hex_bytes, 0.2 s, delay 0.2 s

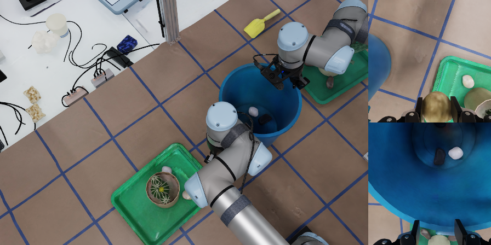R 308 1155 618, 19 98 9, -62 5 78, 48. L 61 1177 369, 3 100 -1, -54 1 -84, 38. Camera 1454, -4 93 38, 100 4 0

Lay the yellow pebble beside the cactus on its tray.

85281A83E8327FE8737748158808478267F1898FFF
